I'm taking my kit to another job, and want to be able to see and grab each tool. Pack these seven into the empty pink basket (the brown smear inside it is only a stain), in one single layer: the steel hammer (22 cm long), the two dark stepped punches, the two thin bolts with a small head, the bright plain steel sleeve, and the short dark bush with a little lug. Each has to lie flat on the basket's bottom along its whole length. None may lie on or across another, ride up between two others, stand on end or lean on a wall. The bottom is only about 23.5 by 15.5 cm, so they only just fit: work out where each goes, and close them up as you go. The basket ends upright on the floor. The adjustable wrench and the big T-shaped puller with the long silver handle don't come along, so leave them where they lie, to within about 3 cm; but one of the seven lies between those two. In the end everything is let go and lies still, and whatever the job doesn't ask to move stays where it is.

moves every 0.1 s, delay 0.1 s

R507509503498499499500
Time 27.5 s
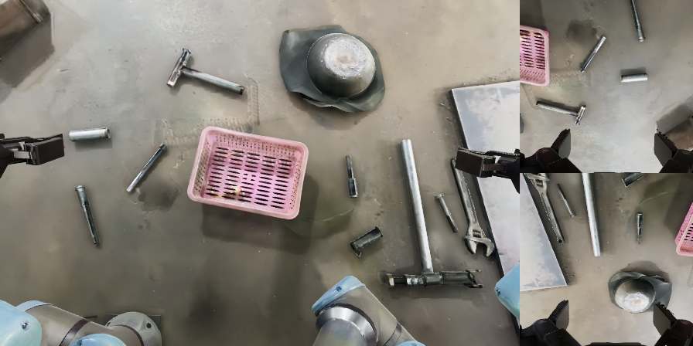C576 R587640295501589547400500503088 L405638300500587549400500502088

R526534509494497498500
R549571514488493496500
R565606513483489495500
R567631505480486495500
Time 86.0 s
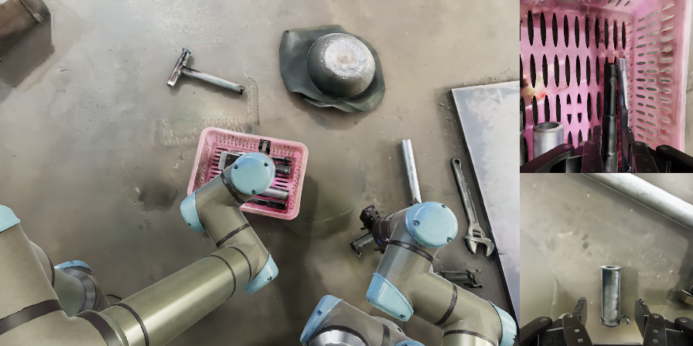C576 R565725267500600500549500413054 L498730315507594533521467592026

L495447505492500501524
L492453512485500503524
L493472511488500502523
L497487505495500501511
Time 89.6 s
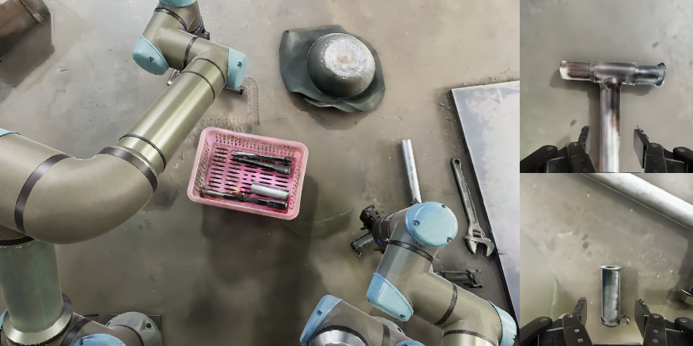C576 R565725267500600500549500413054 L454733383500600500536499593050

L499512500
L499513500
L499511500
L500508499
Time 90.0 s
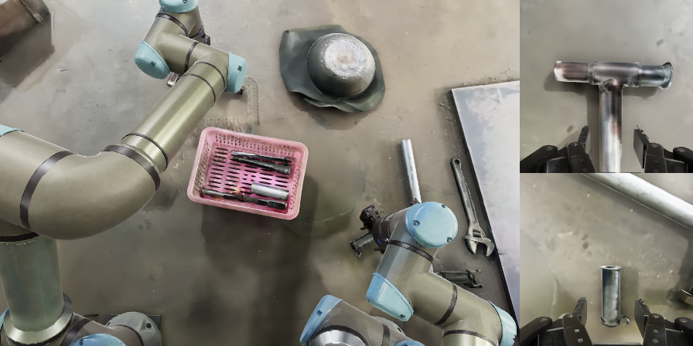C576 R565725267500600500549500413054 L454737383500600500536499593050

L500506499
L500504499
L500503499
L500501499499500500460
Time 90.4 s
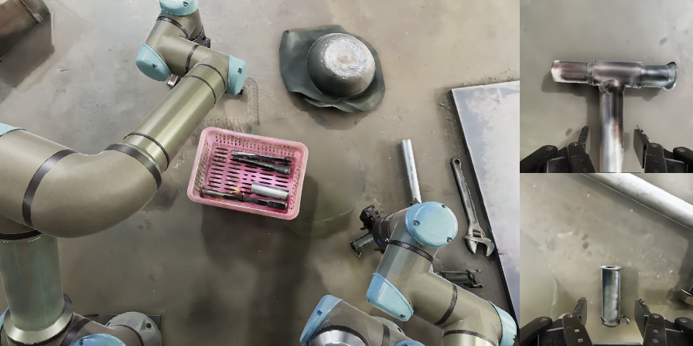C576 R565725267500600500549500413054 L454738383500600500536499593050

L500501499499500500460
L500500500500500500460
L499500500500500500467
L499498500500500500473
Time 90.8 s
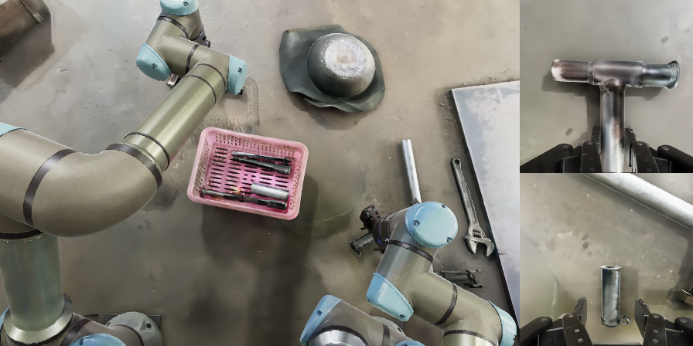C576 R565725267500600500549500413054 L454738383501600500536500593028

L499497499500500501473
L499497500500500501473
L500497500
L501487500
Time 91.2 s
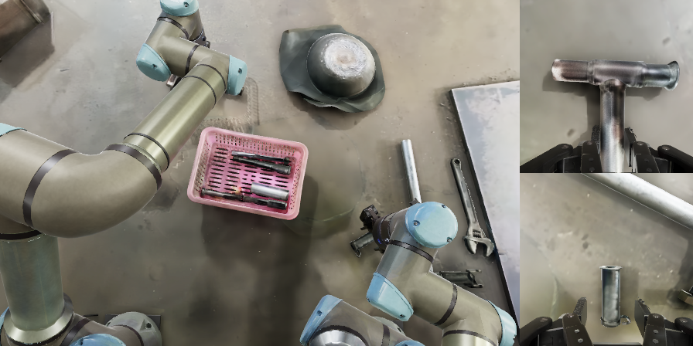C576 R565725267500600500549500413054 L453738382500600500536501593028

L501478501
L503459496500498499490
L505447492501496499490
L510443480501492499490
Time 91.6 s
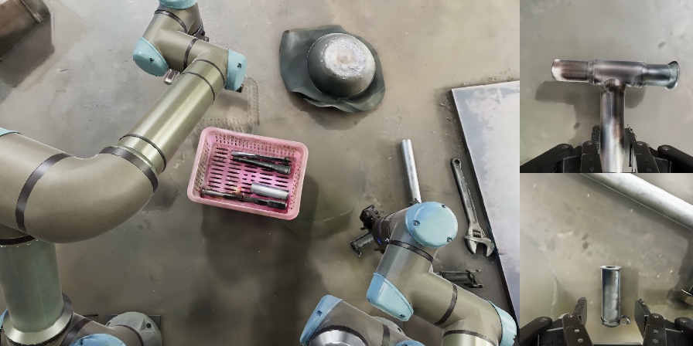C576 R565725267500600500549500413054 L454725380500600499533501594028

L514446473501489500490
L510467479500492500490
L505483492501496500490
L500497501
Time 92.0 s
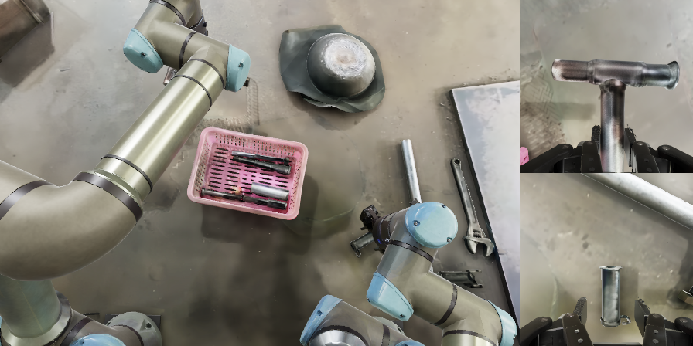C576 R565725267500600500549500413054 L457715374500600499525501597028

L500498501
L501496500
L501496500
L500496500
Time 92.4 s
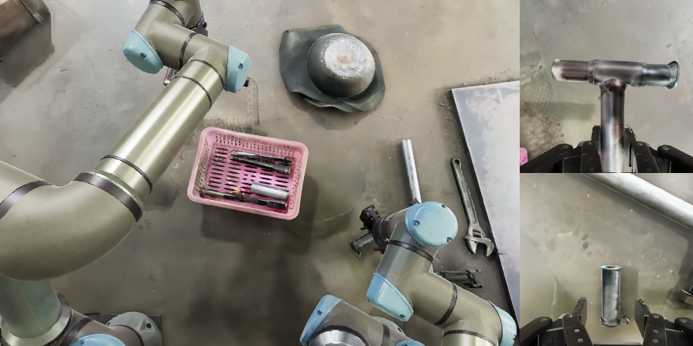C576 R565725267500600500549500413054 L457715374500600500525500597028

L500498500
hold
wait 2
L506499493
L522497472
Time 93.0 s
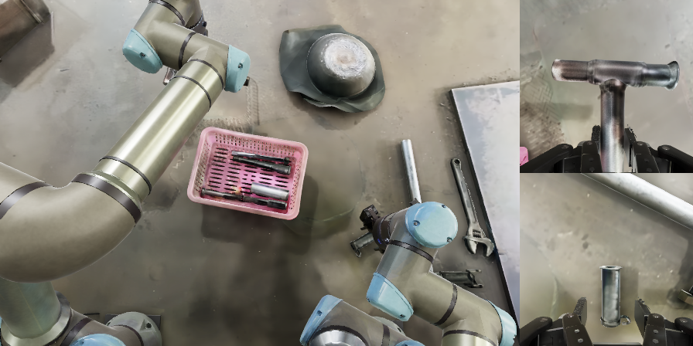C576 R565725267500600500549500413054 L458714372500600500524500597028

L542495442
L554494414
L552497398
L543501391
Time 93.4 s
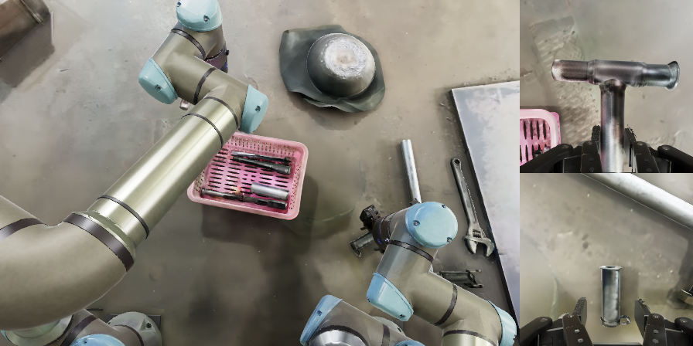C576 R565725267500600500549500413054 L476713342500600500525500597028

L530505397
L518507415500499500490
L508506445
L503503476
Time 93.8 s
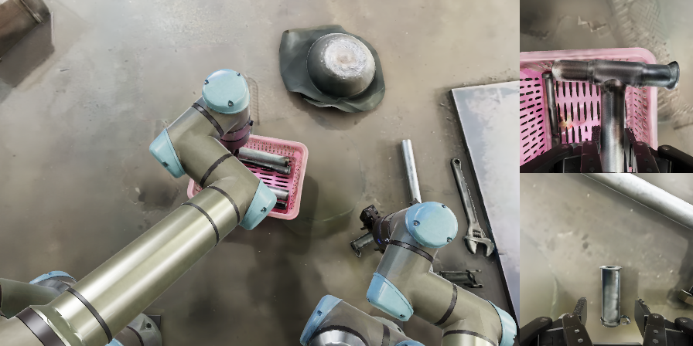C576 R565725267500600500549500413054 L482714315500600500524500597028

L501501495
hold
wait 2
L500507500
L500513500
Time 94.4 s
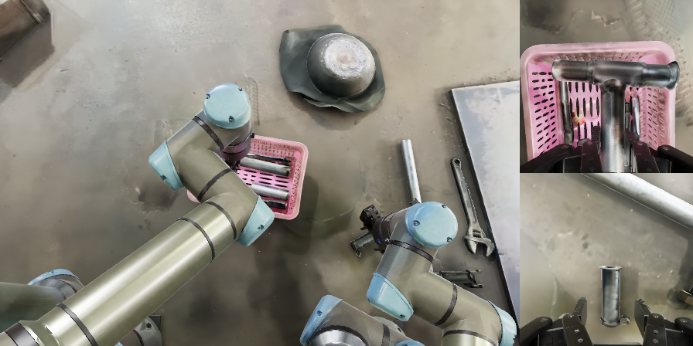C576 R565725267500600500549500413054 L482715313500600500524500597028

L499517499
L500517499
L500517499
L500517499
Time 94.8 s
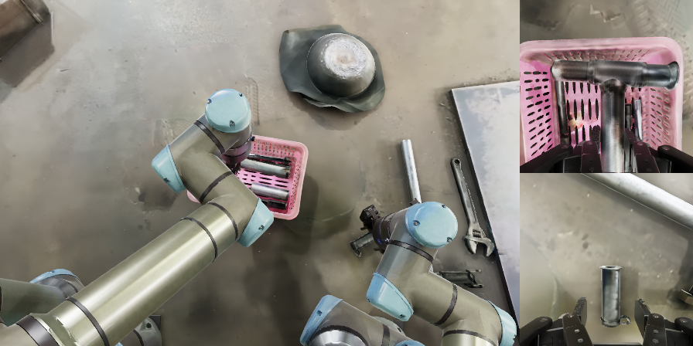C576 R565725267500600500549500413054 L482721313500600500524500597028

L500517499
L500517499
L500518499
L499518499
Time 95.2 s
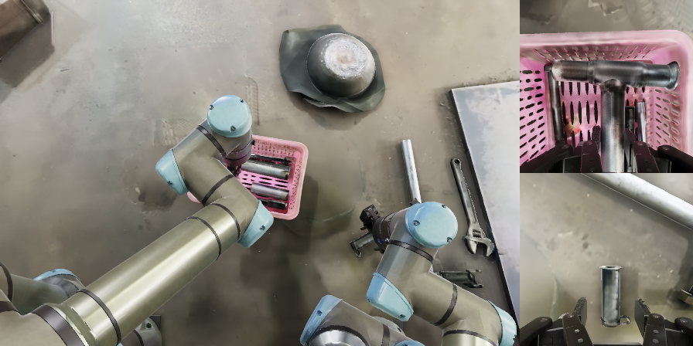C576 R565725267500600500549500413054 L482726313500600501524499597028

L499518499
L500513499
L500510499
L500509499
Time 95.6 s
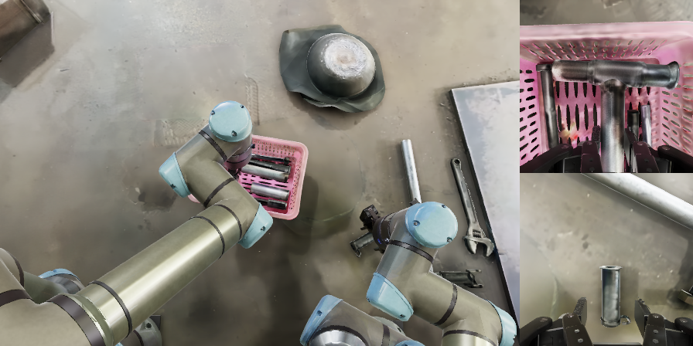C576 R565725267500600500549500413054 L482731313500600501524499597028

L499509499
L499507499
L500504499
L500503499
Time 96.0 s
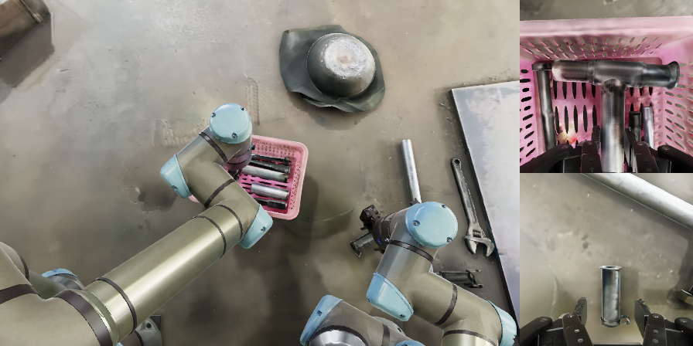C576 R565725267500600500549500413054 L482733313500600500524500597028

L500501499499500500514
L499501499499500500505
L499501499499500500505
hold
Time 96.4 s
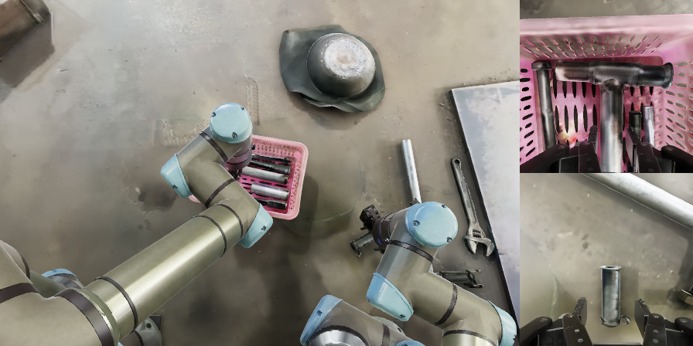C576 R565725267500600500549500413054 L482733313500600500524500597035

L499501499
L499500500
L500492500
L500485500
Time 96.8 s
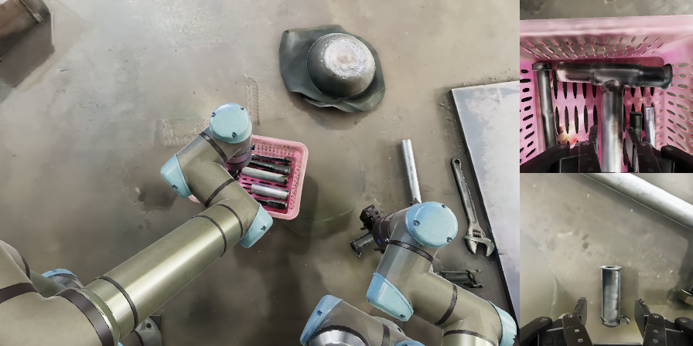C576 R565725267500600500549500413054 L482733313500600499524501597033

L500468500
L499457500
L492450500501500500540
L484452500501500500540
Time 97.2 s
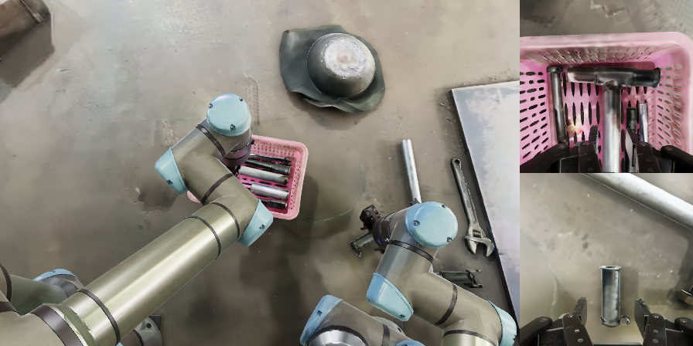C576 R565725267500600500549500413054 L481720313500600499524501597033

L486469500501500500540
L494486501500500499540
L500499500500500500530
L500499500500500500519
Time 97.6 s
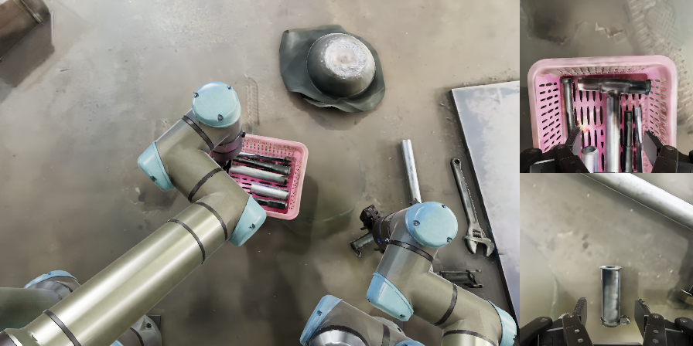C576 R565725267500600500549500413054 L478713313500600500524500597082

L501499500500500500506
hold
hold
hold
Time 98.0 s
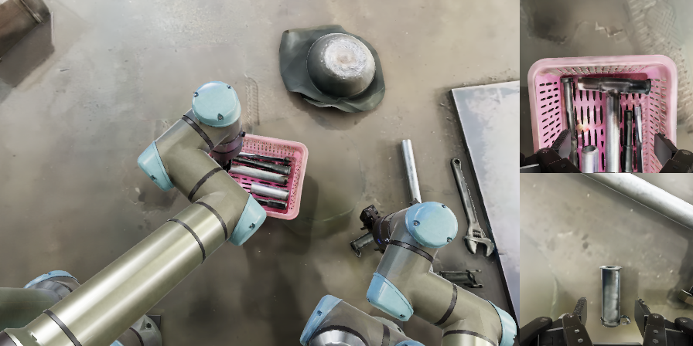C576 R565725267500600500549500413054 L478713313500600500524500597087

hold
L491499505500498500500
L469497516500492500500
L437494529500484500500
L406490536500477500500
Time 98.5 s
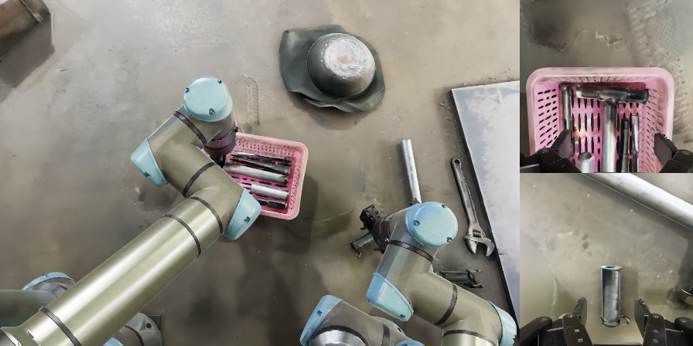C576 R565725267500600500549500413054 L468712318500600500515500599087

L383488535500472500500
L372488527500470500500
L371488515500470500500
L382489503500473500500
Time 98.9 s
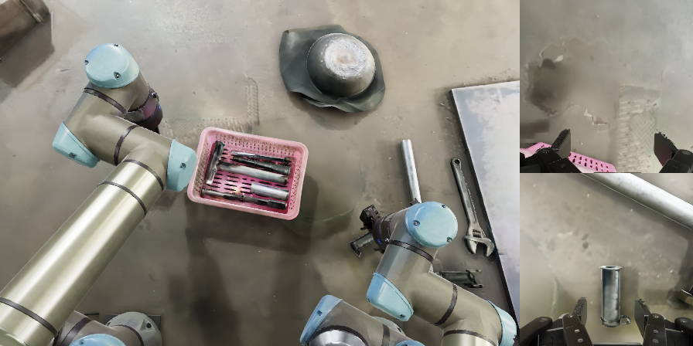C576 R565725267500600500549500413054 L424708328500600500479500598087

L405490495500478500500
L439494493500486500500
L473497496500493500500
L493499499
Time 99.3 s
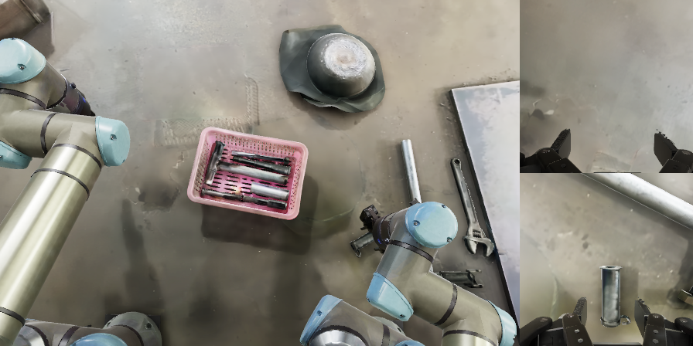C576 R565725267500600500549500413054 L398705327500600500459500591087

hold
hold
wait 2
R500506499
R500512499
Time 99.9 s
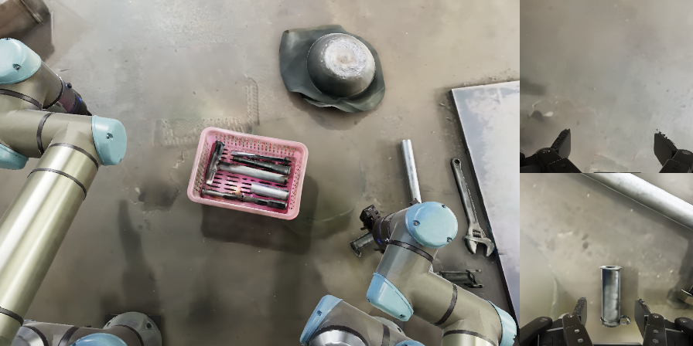C576 R565725267500600500549500413054 L398705327500600500459500591087

R500517499
R500517499
R500517499
R500516499
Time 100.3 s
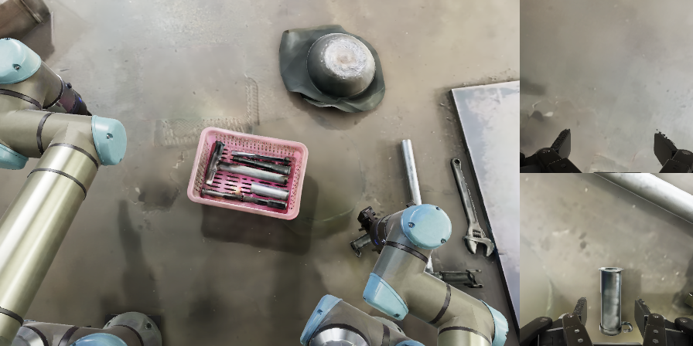C576 R565731267500600500549500413054 L398705327500600500458500591087

R500515500
R500513500
R500512500
R500508499
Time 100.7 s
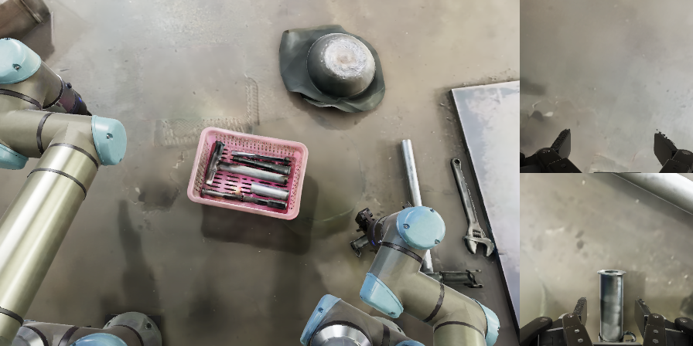C576 R565736267500600500549500413054 L398705327500600500458500591087

R500506499
R500503500
R500502500
R500501500500500500460
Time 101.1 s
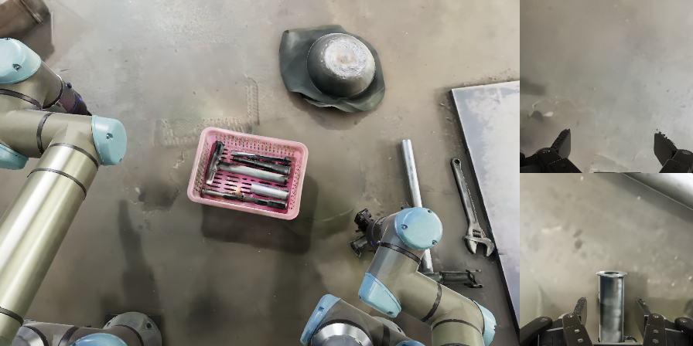C576 R565738267500600500549500413054 L398705327500600500458500591087

R500500500500500500460
R500500500500500500460
R500500499499500500466
R500500500500500500470
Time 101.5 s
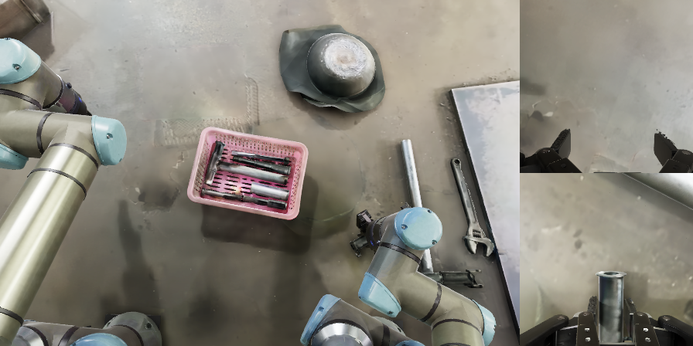C576 R565738267500600500549500413031 L398705327500600500458500591087

R500499500500500500470
R500499500500500500470
hold
R500489501
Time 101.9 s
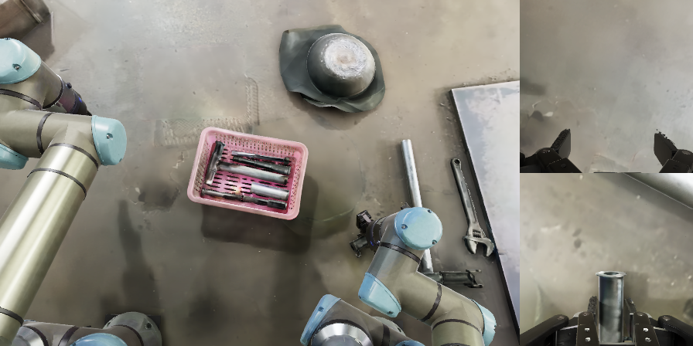C576 R565737267500600500549500413031 L398705327500600500458500591087

R500479500
R494461504500503499490
R487452506500507500490
R475449512500512500490
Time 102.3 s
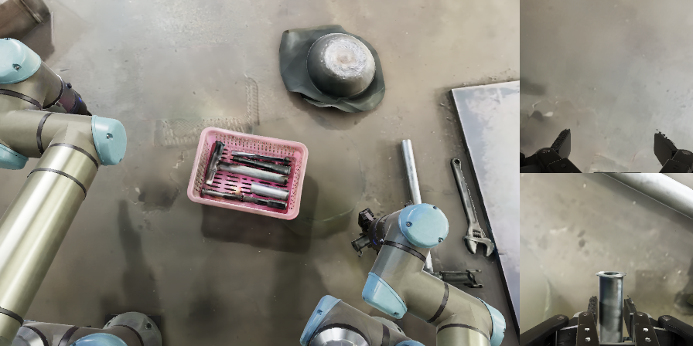C576 R562724268500600499544500410031 L398705327500600500458500591087

R467454514501516500490
R475473511500511500490
R490488504500505500490
hold
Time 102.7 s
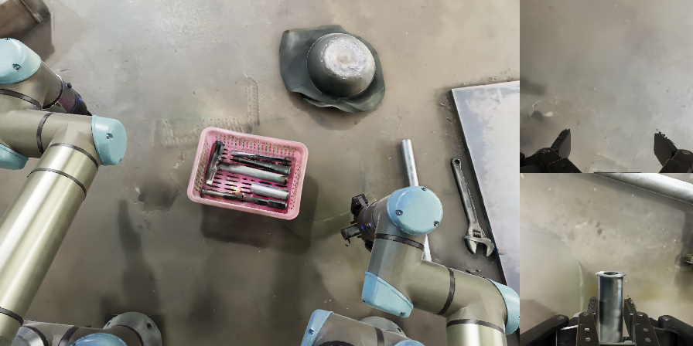C576 R554715271500600500534500406031 L398705327500600500458500591087

hold
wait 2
R499500501
R496498505500502499490
R492495511501504499490
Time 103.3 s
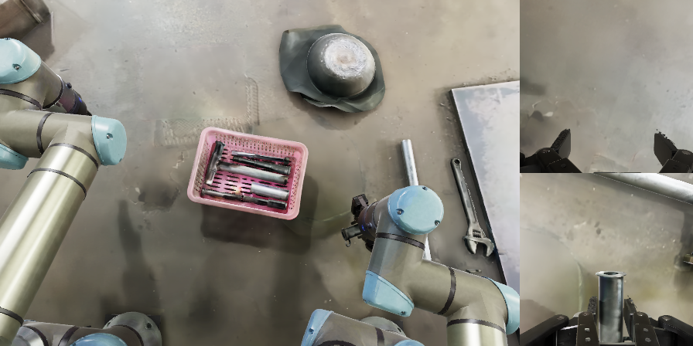C576 R554715272500600500533500406031 L398705327500600500458500591087

R488492518501506499490
R484491523501507499490
R478491527501509498490
R472491530502510498490
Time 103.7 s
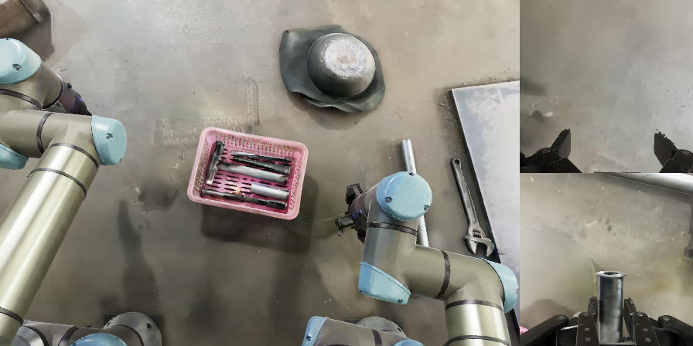C576 R548712279502600501525500403031 L398705327500600500458500591087

R465492533503511498490
R458493535503512499490
R451495535503513499490
R445497533504513499490
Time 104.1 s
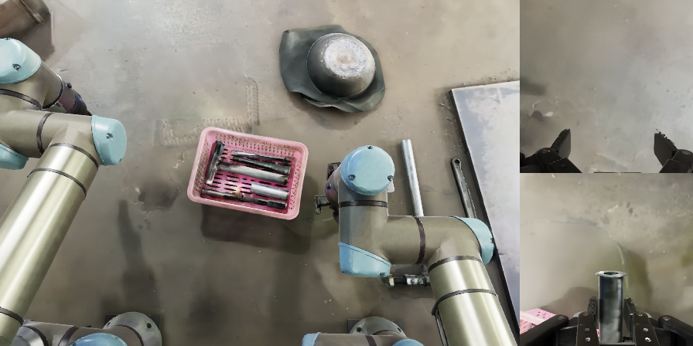C576 R534709291504600504510503401031 L398705327500600500458500591087

R439500530504513499490
R435503526504513500490
R433505523504513501490
R433507517504512501490
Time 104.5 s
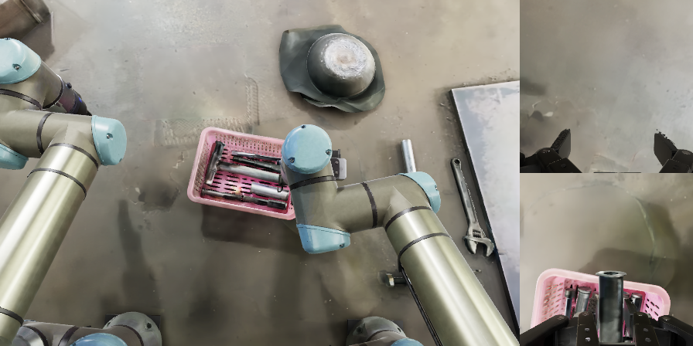C576 R508710302505600508492509401031 L398705327500600500458500591087

R435508512504511502490
R439509507504510502490
R446509504503508502490
R454508502502507501490
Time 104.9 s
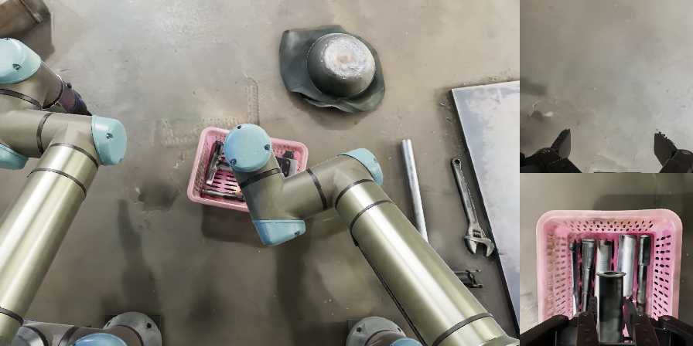C576 R489713304504599512481513403031 L398705327500600500458500591087

R465506500502505501490
R478504499502503501490
R491502500
R498501501
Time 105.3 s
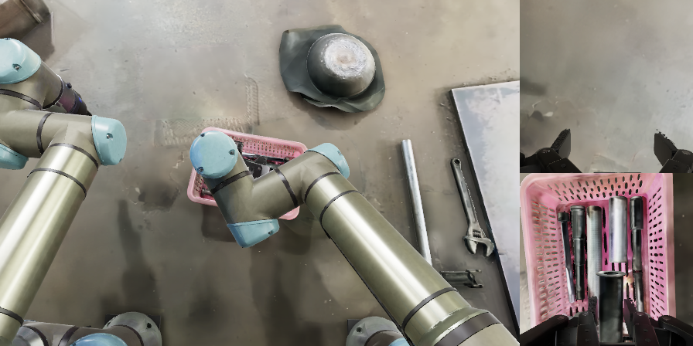C576 R479715304503599514476514404031 L398705327500600500458500591087

hold
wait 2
R499506501
R499512501
R499517500
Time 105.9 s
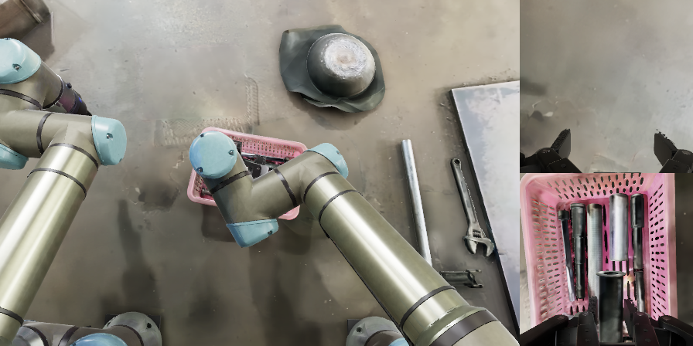C576 R479716305503599514476514404031 L398705327500600500458500591087

R500517499
R500517499
R500514500
R500514500
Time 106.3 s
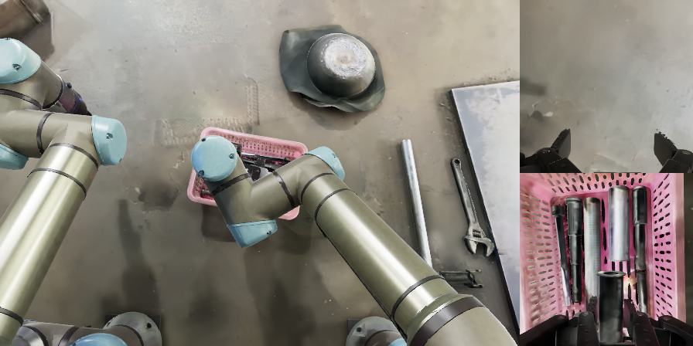C576 R479722305503599514476514404031 L398705327500600500458500591087

R500515499
R500517499
R500518499
R500517499
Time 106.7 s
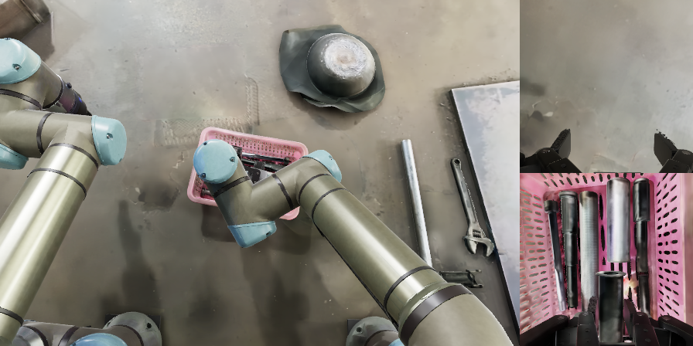C576 R479728305503599514476514404031 L398705327500600500458500591087

R501513498
R501510498
R500509499
R500509499
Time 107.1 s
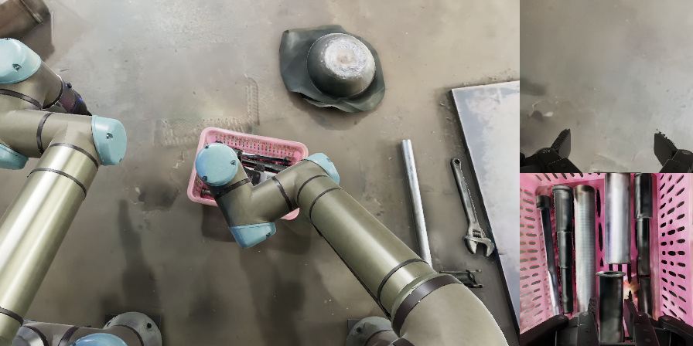C576 R479732305503599514476514404031 L398705327500600500458500591087

R500507499
R501504499
R500502499
R500501499499501500514
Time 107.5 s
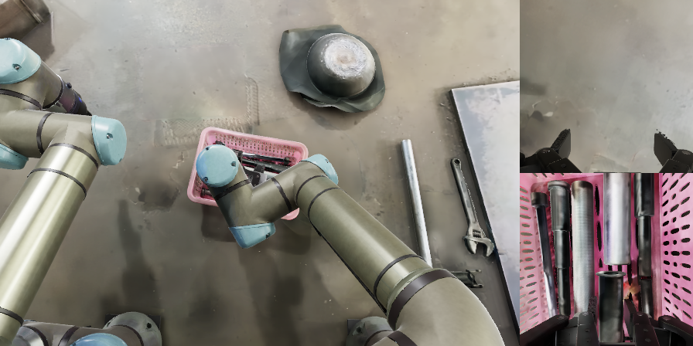C576 R479733305503599514476514404031 L398705327500600500458500591087

R500501499499501500505
R500501499499501500505
hold
R500500500
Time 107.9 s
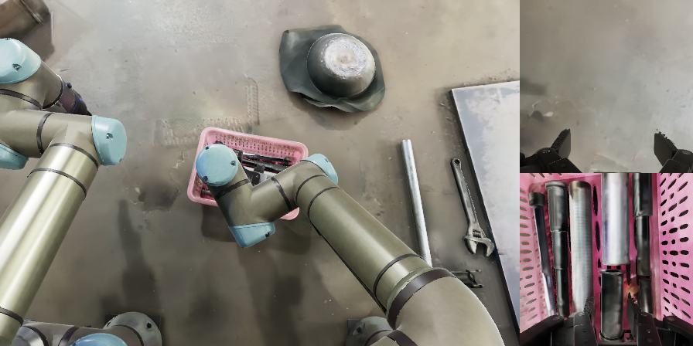C576 R479733305503599513475514404036 L398705327500600500458500591087

R500499500
R500490499
R500482498
R499463499
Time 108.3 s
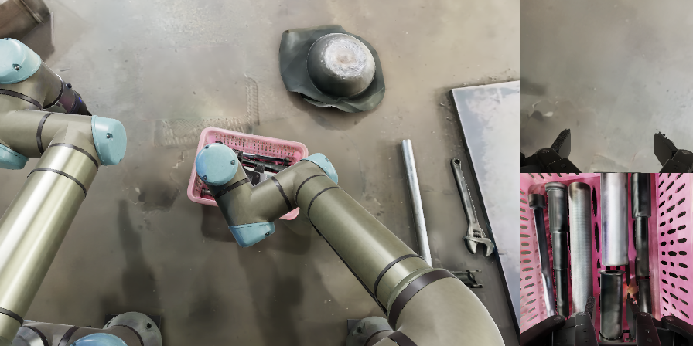C576 R479731304503599513475513404036 L398705327500600500458500591087

R497453500
R494444505498499501540
R492446510495499501540
R491446514493500502540
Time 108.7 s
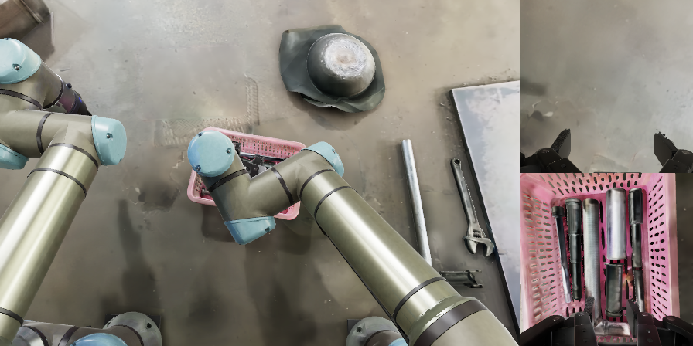C576 R477713306503599510476510404050 L398705327500600500458500591087

R491447515493500502537
R491446514494500502524
R490446514494500502511
R494466509496500501500
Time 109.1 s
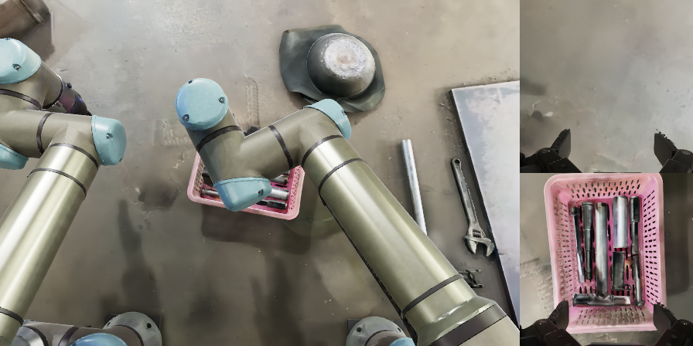C576 R474692311500600501475501403088 L398705327500600500458500591087

R497486504
hold
hold
hold
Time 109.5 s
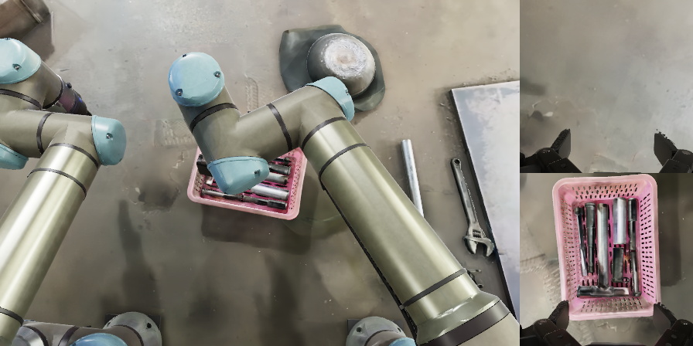C576 R473690312500600500475500403088 L398705327500600500458500591087

hold
hold
hold
hold
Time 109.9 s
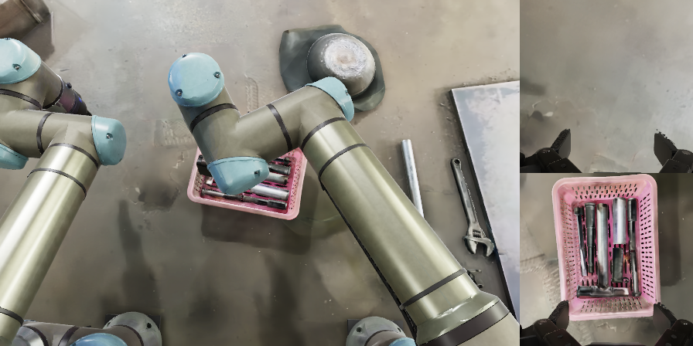C576 R473690312500600500476500403088 L398705327500600500458500591087

hold
hold
hold
hold
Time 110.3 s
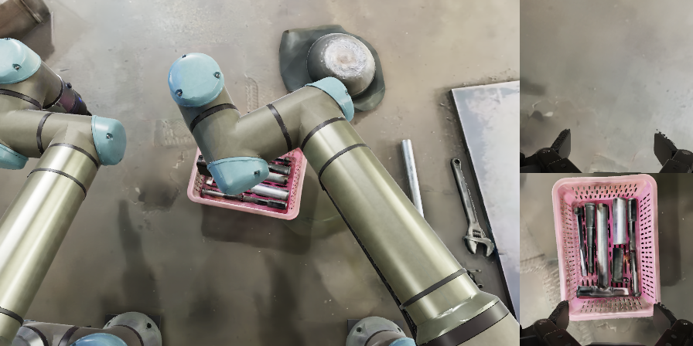C576 R473690312500600500476500403088 L398705327500600500458500591087

hold
hold
hold
hold
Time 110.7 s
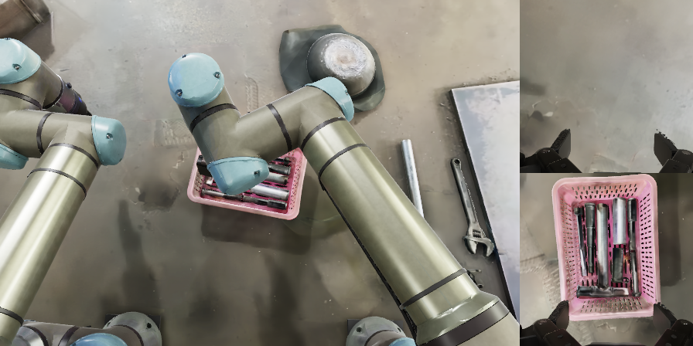C576 R473690312500600500476500403088 L398705327500600500458500591087

done
